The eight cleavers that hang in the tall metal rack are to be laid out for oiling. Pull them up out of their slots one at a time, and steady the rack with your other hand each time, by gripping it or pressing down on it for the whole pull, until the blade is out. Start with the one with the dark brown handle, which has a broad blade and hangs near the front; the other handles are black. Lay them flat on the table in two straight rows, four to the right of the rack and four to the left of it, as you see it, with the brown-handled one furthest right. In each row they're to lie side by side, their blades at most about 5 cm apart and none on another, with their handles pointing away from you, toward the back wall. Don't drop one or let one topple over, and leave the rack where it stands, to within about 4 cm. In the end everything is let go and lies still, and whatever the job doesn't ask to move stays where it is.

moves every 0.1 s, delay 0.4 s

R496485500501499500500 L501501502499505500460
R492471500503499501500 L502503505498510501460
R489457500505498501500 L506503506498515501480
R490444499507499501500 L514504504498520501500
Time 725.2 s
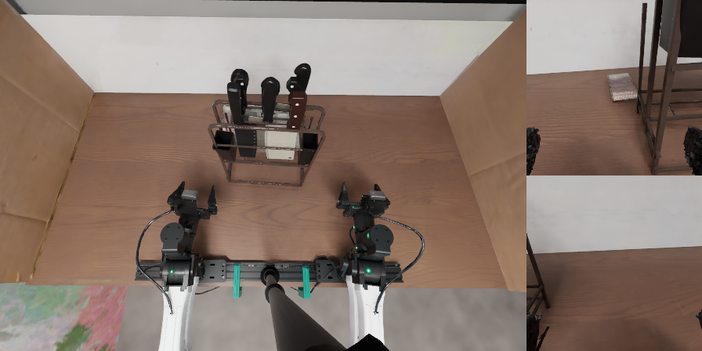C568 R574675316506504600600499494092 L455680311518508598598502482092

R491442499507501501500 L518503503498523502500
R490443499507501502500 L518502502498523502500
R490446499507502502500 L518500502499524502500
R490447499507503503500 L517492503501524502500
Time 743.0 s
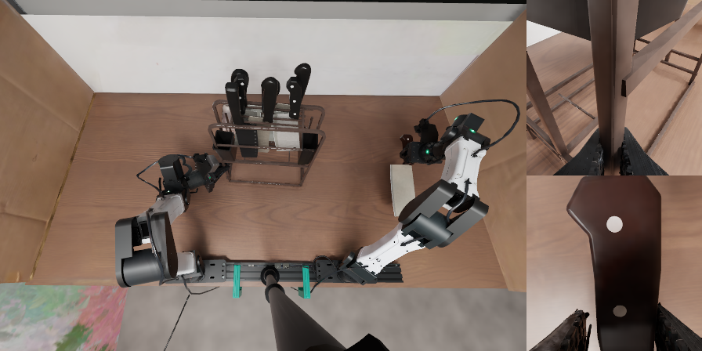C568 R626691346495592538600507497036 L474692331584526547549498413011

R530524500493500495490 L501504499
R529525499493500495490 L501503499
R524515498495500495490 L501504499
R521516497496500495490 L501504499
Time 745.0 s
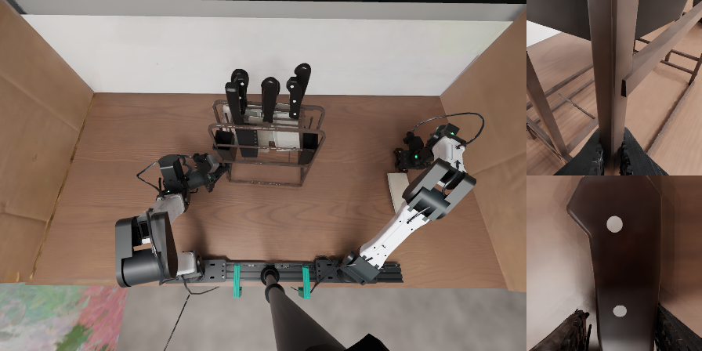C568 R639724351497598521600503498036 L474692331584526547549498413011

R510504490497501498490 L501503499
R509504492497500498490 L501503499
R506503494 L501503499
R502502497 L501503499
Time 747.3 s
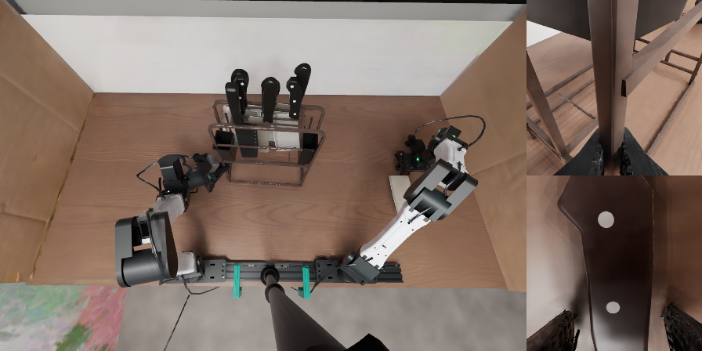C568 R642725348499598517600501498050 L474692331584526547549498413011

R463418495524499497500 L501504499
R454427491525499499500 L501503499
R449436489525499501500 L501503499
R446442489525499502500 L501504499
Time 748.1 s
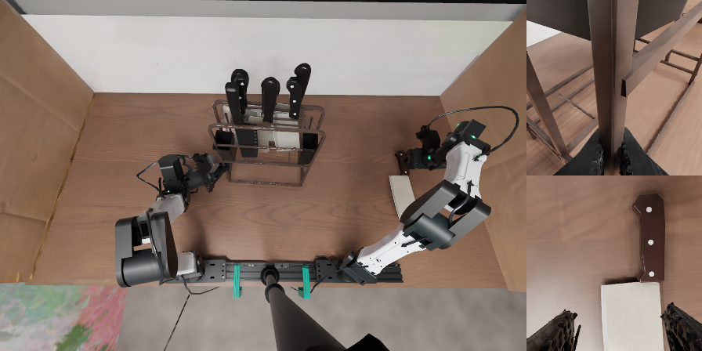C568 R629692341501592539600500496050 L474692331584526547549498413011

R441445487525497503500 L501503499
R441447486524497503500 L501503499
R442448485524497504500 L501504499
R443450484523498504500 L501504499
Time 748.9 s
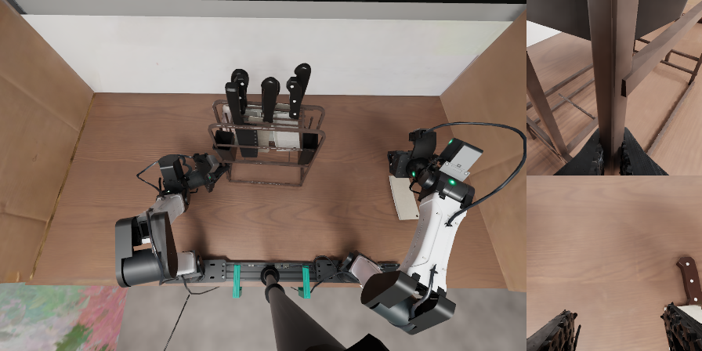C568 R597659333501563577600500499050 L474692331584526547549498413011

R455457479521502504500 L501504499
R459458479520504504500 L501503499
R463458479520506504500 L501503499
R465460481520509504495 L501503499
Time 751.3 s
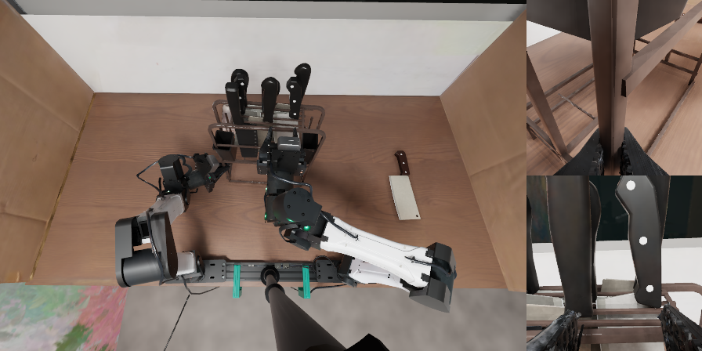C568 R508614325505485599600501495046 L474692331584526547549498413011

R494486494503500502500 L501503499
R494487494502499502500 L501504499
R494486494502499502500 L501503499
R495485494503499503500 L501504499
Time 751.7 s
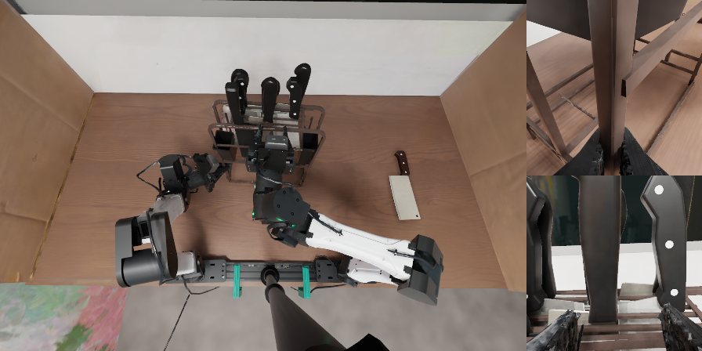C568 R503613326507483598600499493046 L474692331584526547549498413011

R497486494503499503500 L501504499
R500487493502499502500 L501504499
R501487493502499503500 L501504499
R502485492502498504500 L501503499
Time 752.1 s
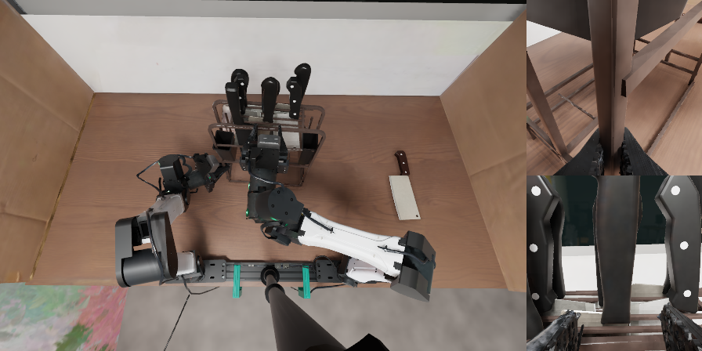C568 R500613327508482598600499492046 L474692331584526547549498413011

R502486492502498504500 L501504499
R502486492502498504500 L501503499
R503487494501499503500 L501504499
R504489496501499503500 L501504499
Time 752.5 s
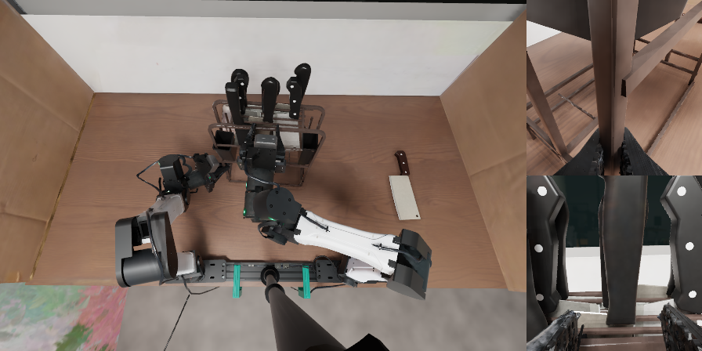C568 R499614327508482598600498491046 L474692331584526547549498413011

R505492497 L501504499
R504495498 L501504499
R502498498 L501504499
L501503499
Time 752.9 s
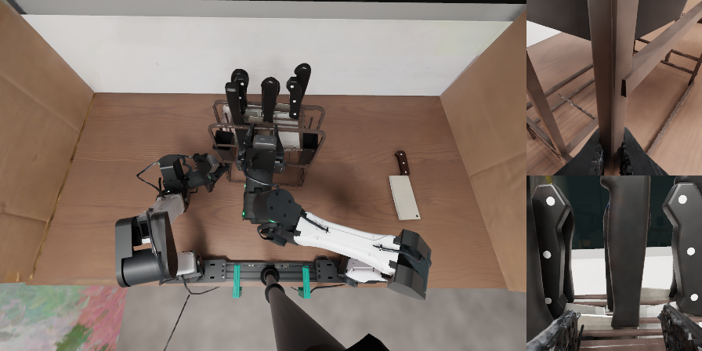C568 R498612326507481598600500493046 L474692331584526547549498413011

L501503499
L501503499
L501504499
R502501511501500501500 L501503499
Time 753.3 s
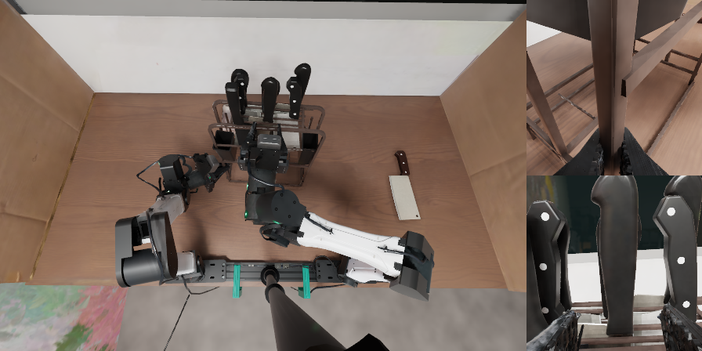C568 R499610325507481598600501493046 L474692331584526547549498413011

R503503522503500501500 L501504499
R502501528503500502500 L501503499
R501502531 L501503499
R495504525 L501503499
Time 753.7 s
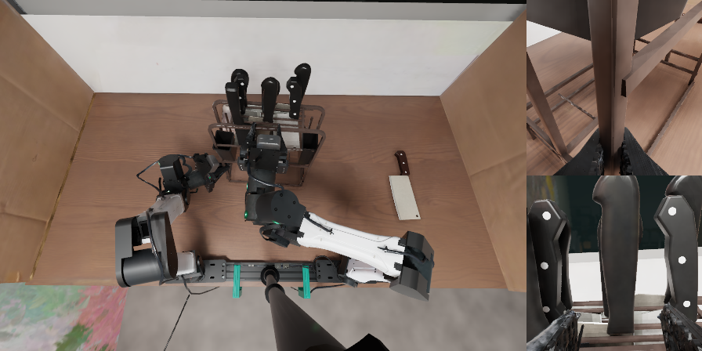C568 R499610325507481598600501493046 L474692331584526547549498413011

R493505520 L501503499
R493505516 L501504499
R495505515 L501503499
R495505513500499499493 L501504499
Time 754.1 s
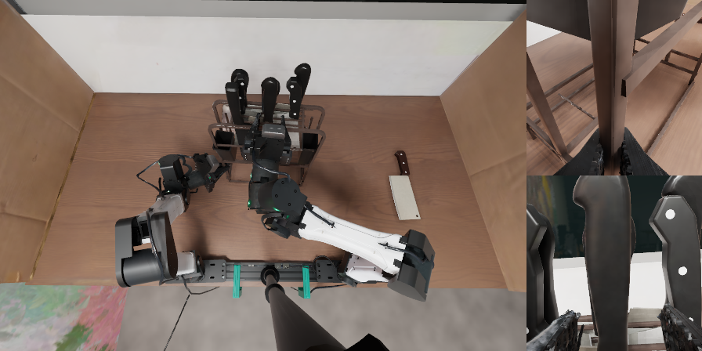C568 R502609332509479597600502492046 L474692331584526547549498413011

R495506511500499499493 L501504499
R495506509 L501503499
R496506509 L501503499
R496507509 L501503499
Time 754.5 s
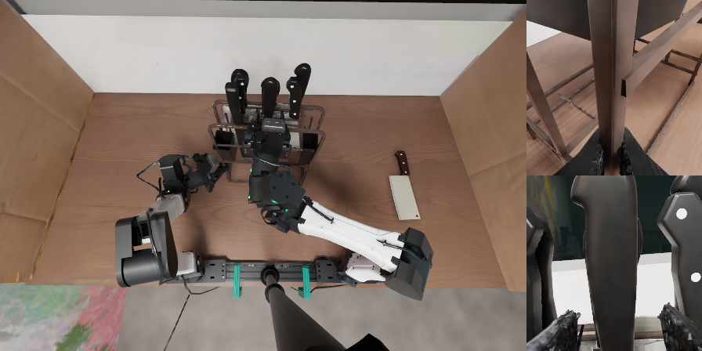C568 R501609334507479597600503493045 L474692331584526547549498413011

R497507509 L501503499
R497506507 L501503499
R498503504 L501503499
L501503499
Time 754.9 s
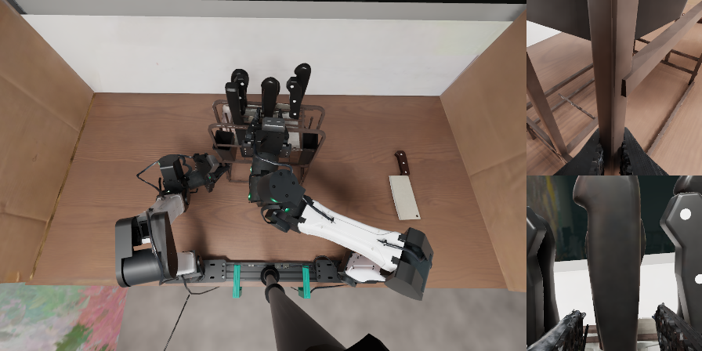C568 R501609335507479597600504494040 L474692331584526547549498413011

L501503499
L501503499
R500499500500501500495 L501503499
R500499500500501500495 L501504499
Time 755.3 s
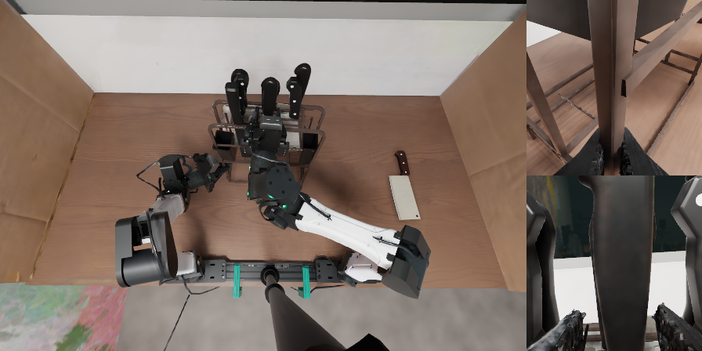C568 R500611336506479598600502494040 L474692331584526547549498413011

L501504499
L501503499
L501503499
L501504499
R502500499500500500464 L501503499
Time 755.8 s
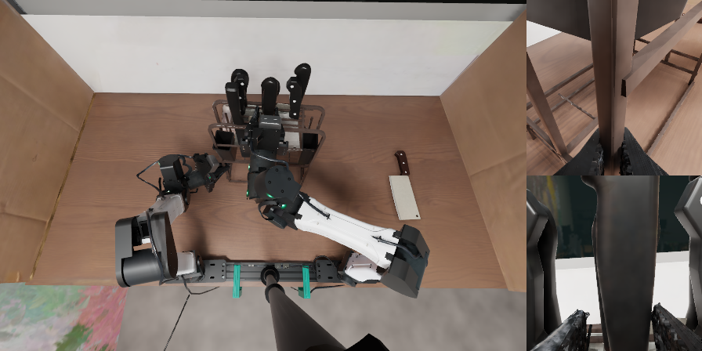C568 R500610337506479598600502494036 L474692331584526547549498413011

R501500500500500500464 L501504499
R501500500500500500474 L501504499
R501500500500500500474 L501504499
R501500500500500500474 L501503499
R501494500 L501503499
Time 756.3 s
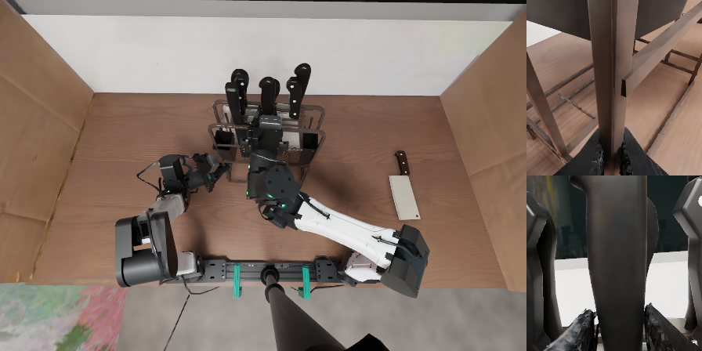C568 R500610337507479597600503494027 L474692331584526547549498413011

R501487500499500500490 L501503499
R501467500 L501504499
R502447499 L501503499
R504431498502500505490 L501504499
R504429498502499505490 L501504499
R502433499501499504490 L501503499
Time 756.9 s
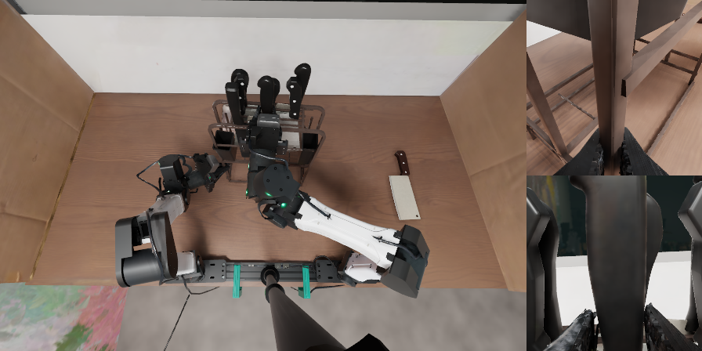C568 R499610337506481598600499493027 L474692331584526547549498413011

R501435500501499503490 L501503499
R501435500501499504490 L501503499
R501435500501499504490 L501503499
R502456499502499505490 L501504499
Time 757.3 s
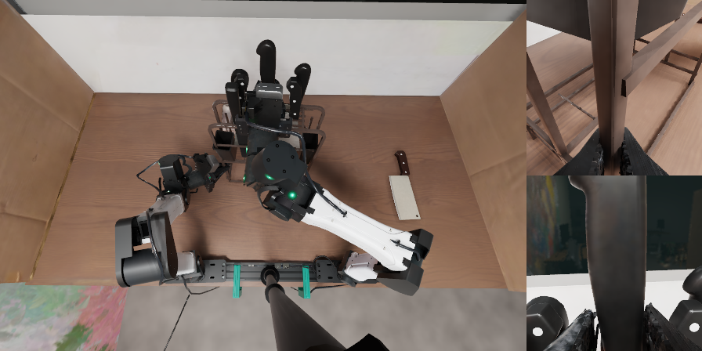C568 R499589337507481598600498493027 L474692331584526547549498413011

R502479499503499505490 L501503499
R500496500 L501504499
R498500501 L501503499
R498500501 L501503499
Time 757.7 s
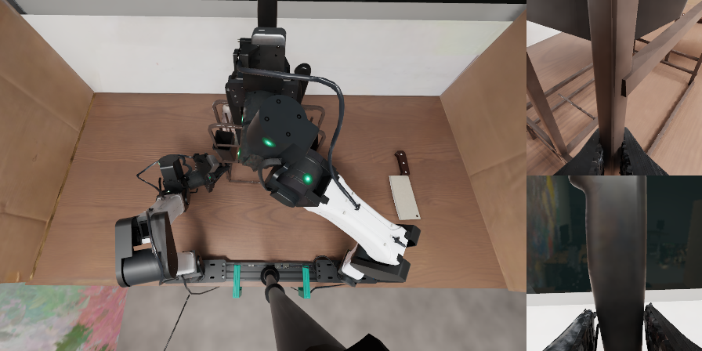C568 R499568338507482598600498493027 L474692331584526547549498413011

R498500501 L501503499
L501503499
L501503499
L501503499
L501504499
R514500497499499501490 L501503499
R529500494498499501490 L501504499
R541500491497500501490 L501503499
R552492485498500504490 L501503499
R555489482498499505490 L501503499
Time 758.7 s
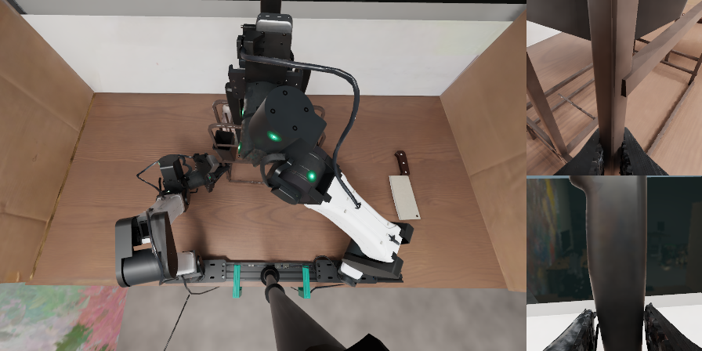C568 R499565338507481598600500493027 L474692331584526547549498413011

R552491483498499505490 L501504499
R548495485498499505490 L501503499
R544499487497498504490 L501503499
R541502489497498503490 L501503499
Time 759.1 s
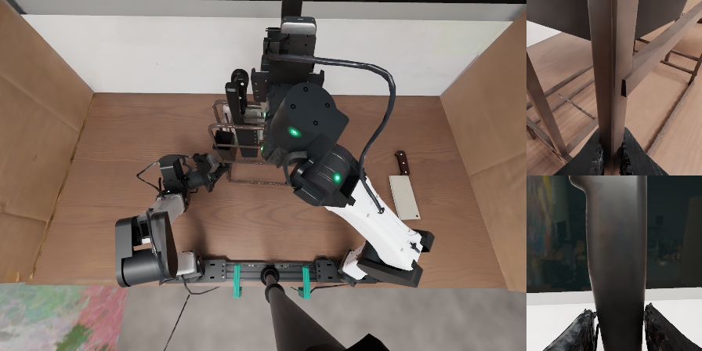C568 R510567337507486599600497493027 L474692331584526547549498413011

R541501488497498503490 L501504499
R542500487497498503490 L501503499
R541499487497498503490 L501503499
R542498486498497504490 L501503499
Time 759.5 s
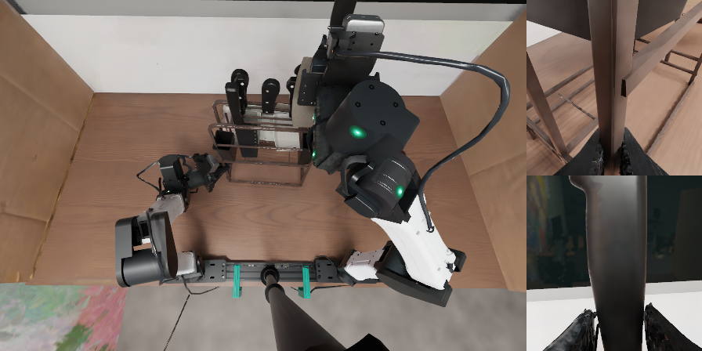C568 R526565334508490599600499492027 L474692331584526547549498413011

R543497484498497504490 L501504499
R543496482499497505490 L501503499
R539501483498496505490 L501504499
R536509485496495504490 L501503499
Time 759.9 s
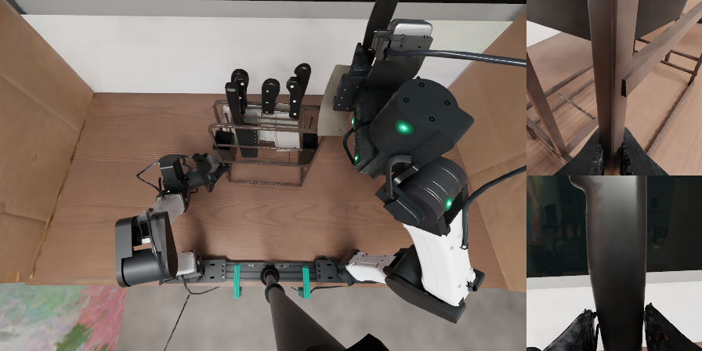C568 R540568333509496600600497491027 L474692331584526547549498413011

R530515488494495503490 L501503499
R521526493492494503490 L501504499
R515535499489493502490 L501503499
R512540503488493502490 L501504499
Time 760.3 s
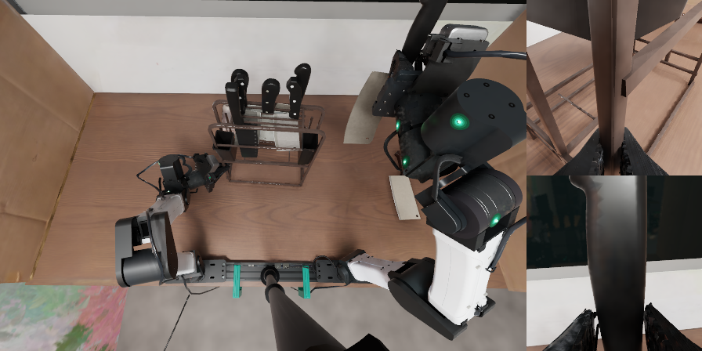C568 R556569331511502599599499489027 L474692331584526547549498413011

R509542504488493502490 L500503499
R506543502488494502490 L501504499
R505541500489495501490 L501503499
R507540500489496500490 L501504499
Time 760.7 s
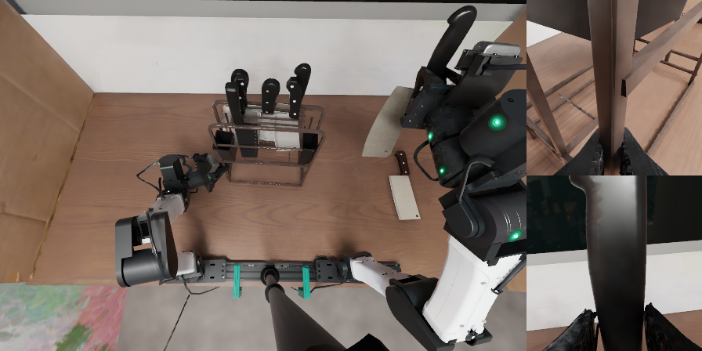C568 R568577329511510599599500489027 L474692331584526547549498413011

R509541500489496500490 L501504499
R510541500489496499490 L501503499
R509542501489496499490 L501504499
R509541501489496498490 L501504499
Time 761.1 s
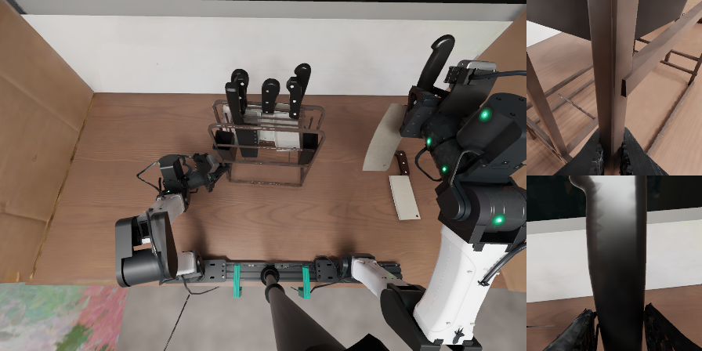C568 R573591332507524597600503492027 L474692331584526547549498413011

R509540500489497498490 L501503499
R510540500489497498490 L501503499
R511541500489497498490 L501504499
R511542501489497498490 L501503499
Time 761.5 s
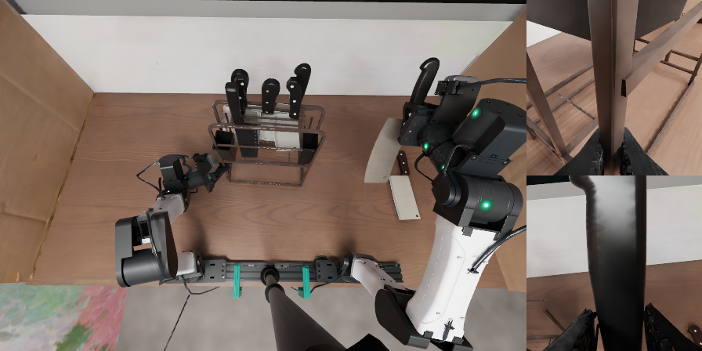C568 R578605334505537593600503493027 L474692331584526547549498413011

R511544502488497499490 L501503499
R511545504488497499490 L501504499
R512545505487497499490 L501503499
R513546505487497498490 L501503499
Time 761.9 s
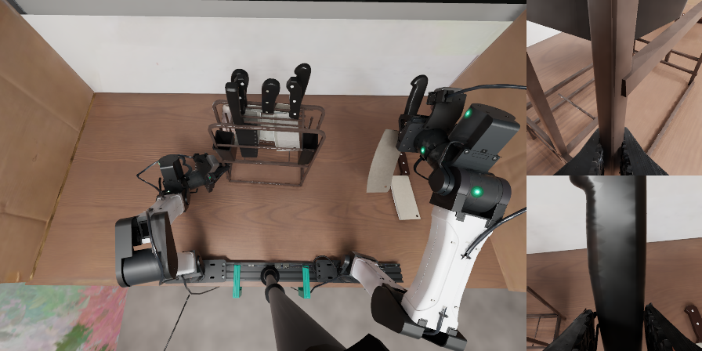C568 R582618335504548588600503494027 L474692331584526547549498413011

R513546504487497498490 L501504499
R513545503488497498490 L501503499
R513545504488497498490 L501503499
R513546504488497499490 L501504499
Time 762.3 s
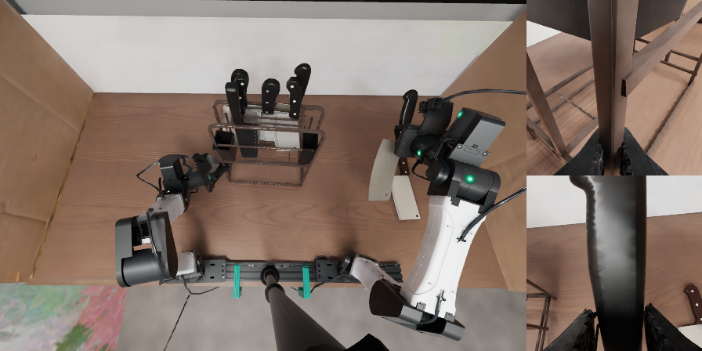C568 R587632336503558581600503494027 L474692331584526547549498413011

R513545504487498499490 L501503499
R513546503487498499490 L501504499
R514546503487498498490 L501504499
R515545501487498498490 L501503499
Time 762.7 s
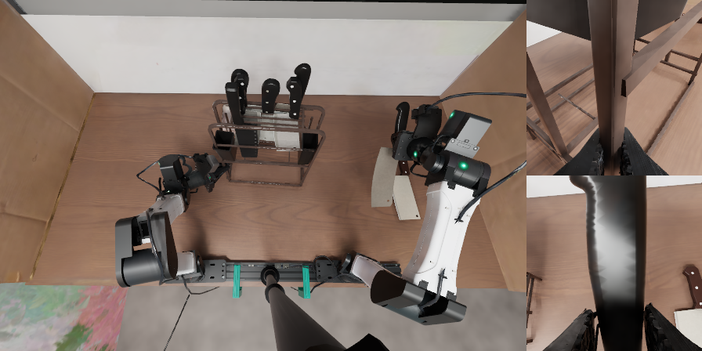C568 R592645338502568573600503495027 L474692331584526547549498413011

R516546501487498498490 L501503499
R516547501487498497490 L501504499
R516547500487498497490 L501503499
R516548499486498497490 L501503499
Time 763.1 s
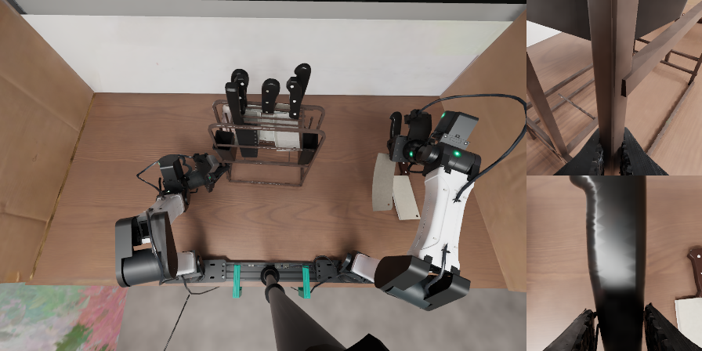C568 R596659340500577564600504496027 L474692331584526547549498413011

R517548499485499498490 L501504499
R516547499486499498490 L501504499
R516546499486498497490 L501504499
R517543499487498497490 L501504499
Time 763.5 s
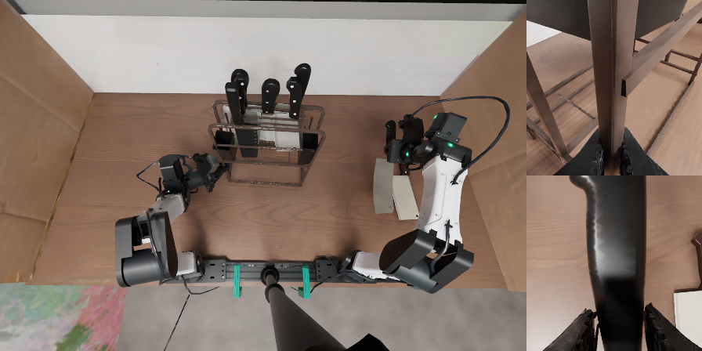C568 R600672342499584555600504497027 L474692331584526547549498413011

R517542499486498497490 L501503499
R518541501487498497490 L501503499
R519537504488498496490 L501504499
R518529505491498495490 L501504499
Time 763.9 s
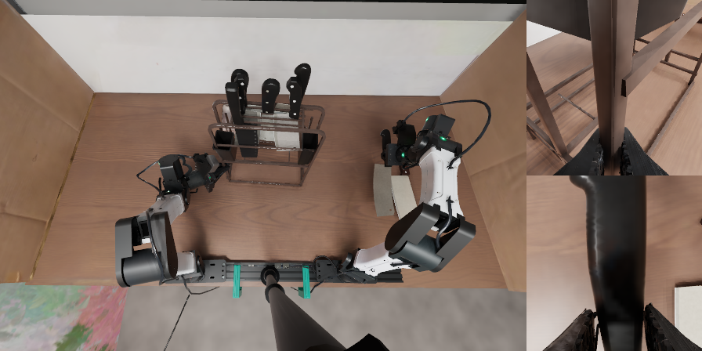C568 R605687343497591542600504497027 L474692331584526547549498413011

R517529504492498495490 L501504499
R516531503492498496490 L501504499
R514532502493498496490 L501503499
R512530500494498496490 L501504499
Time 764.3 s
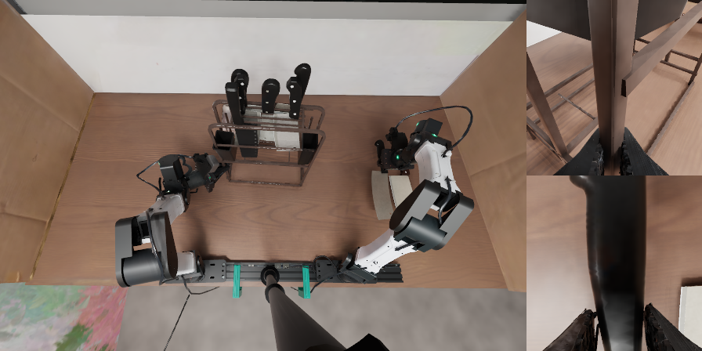C568 R609703343495596529600505498027 L474692331584526547549498413011

R509524499495498496490 L501503499
R506515497496499497490 L501504499
R504514495496499498490 L501503499
R503514495497499498490 L501503499
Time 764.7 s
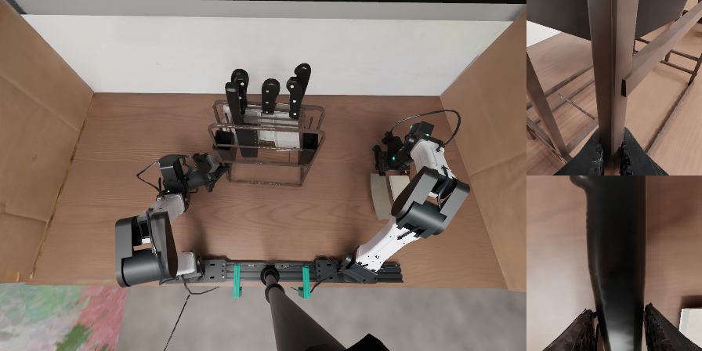C568 R612714345496597522600504498027 L474692331584526547549498413011

R503516494497499498490 L501503499
R501517491496499498490 L501503499
R499519488495499499490 L501504499
R499519487494499499490 L501503499
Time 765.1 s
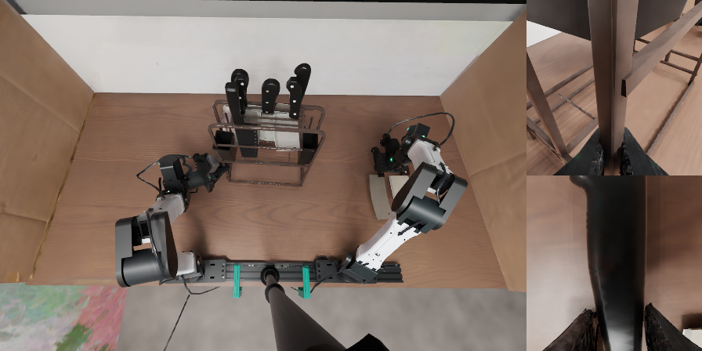C568 R614719346497598521600503498027 L474692331584526547549498413011

R499519487494499499490 L501504499
R499518488494499499490 L501504499
R499515488495499499490 L501504499
R498512488495499499490 L501503499
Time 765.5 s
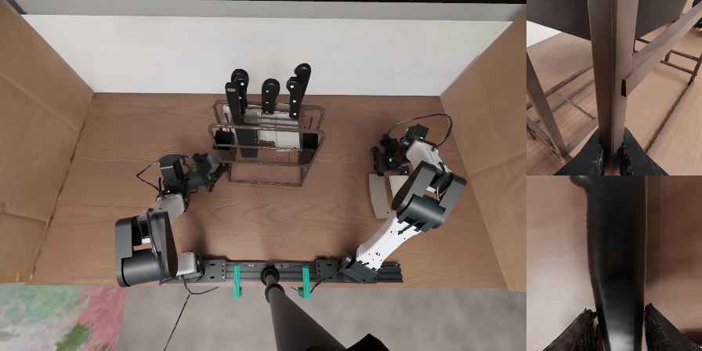C568 R615721347498597523600502498027 L474692331584526547549498413011

R498510487495499499490 L501504499
R498510488495499499490 L501503499
R499509488495499499490 L501504499
R499509489495499499490 L501504499
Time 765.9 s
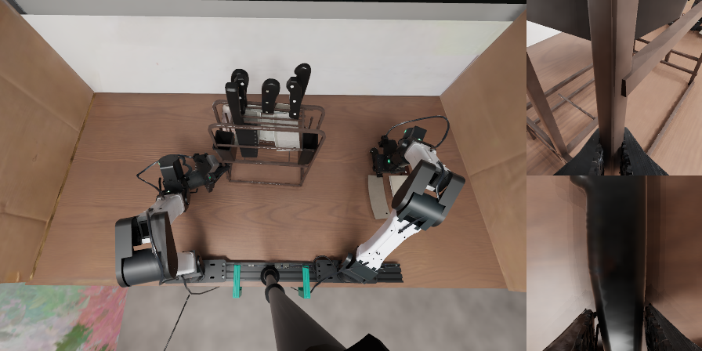C568 R615724347498597523600502498027 L474692331584526547549498413011

R499507490496499499490 L501504499
R499505493497499500490 L501503499
R499504494 L501503499
R498504495 L501503499
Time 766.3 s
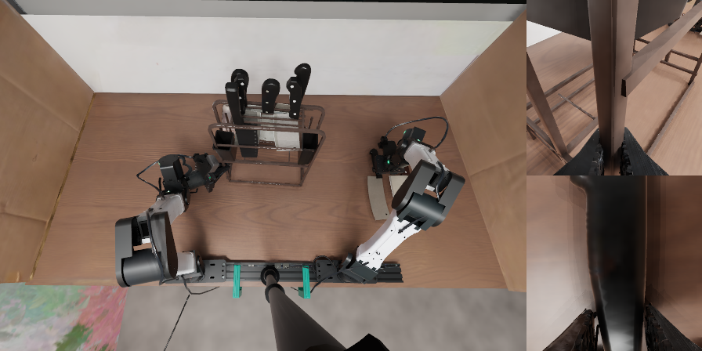C568 R615724346498598521600502498027 L474692331584526547549498413011

R498504495498499500516 L501504499
R499504495498499500516 L501503499
R499503495498500500513 L501504499
R495504496 L501503499
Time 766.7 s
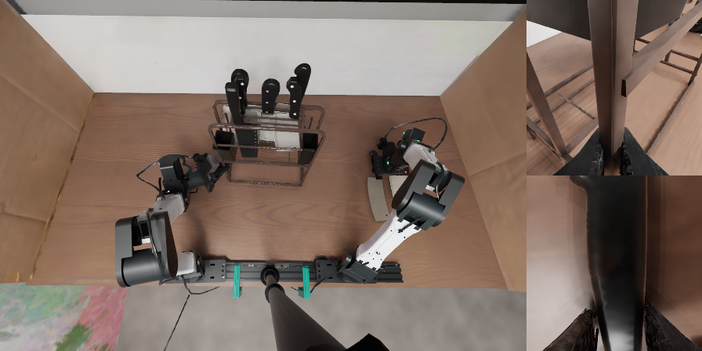C568 R614725345499598521600502499027 L474692331584526547549498413011

R495504496 L501504499
R495504496 L501504499
R495480496 L501503499
R495457496 L501503499
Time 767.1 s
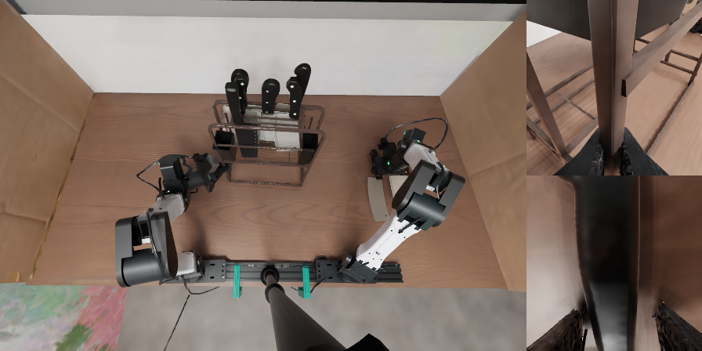C568 R616725345500598520600500499041 L474692331584526547549498413011

R493434500505500500500 L501504499
R496413514516500496500 L501503499
R499425519517500495500 L501504499
R489430515522500497500 L501503499
R476437506524500500500 L501503499
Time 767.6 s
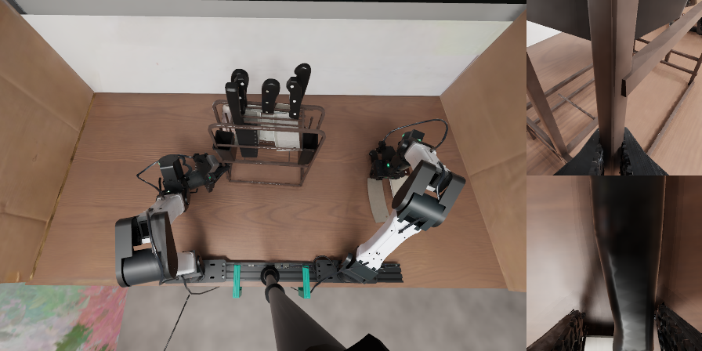C568 R612723339495599510600505499041 L474692331584526547549498413011

R463433498527499501500 L501504499
R458428498529499502500 L501504499
R454431498529499503500 L501503499
R454435496529499504500 L501503499
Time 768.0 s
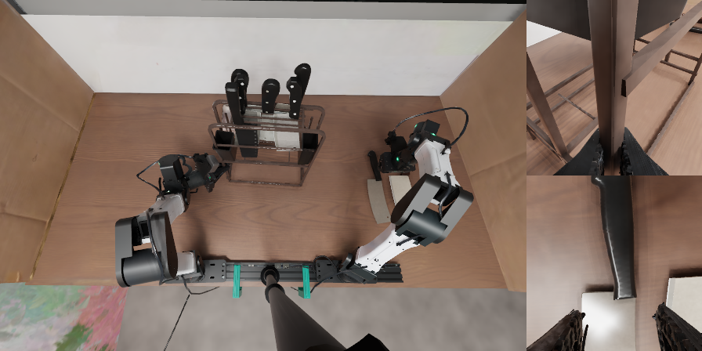C568 R611705339499597523600501499041 L474692331584526547549498413011

R454437494528499505500 L501504499
R454437493528500505500 L501503499
R454437492528499505500 L501504499
R454438490527499505500 L501503499
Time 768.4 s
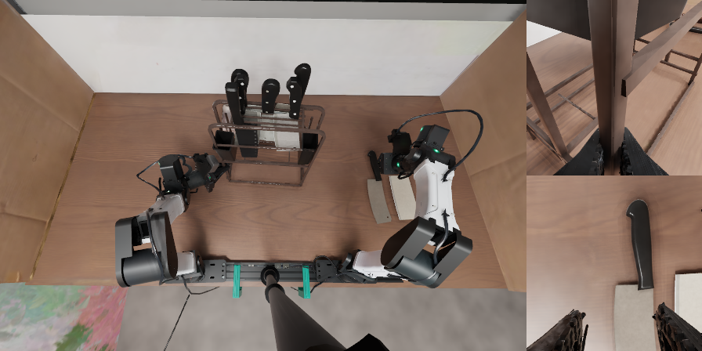C568 R601685336501588548600498500041 L474692331584526547549498413011

R455438489526499506500 L501504499
R456439488526500506500 L501504499
R459439487526501505500 L501503499
R462441485525502505500 L501503499
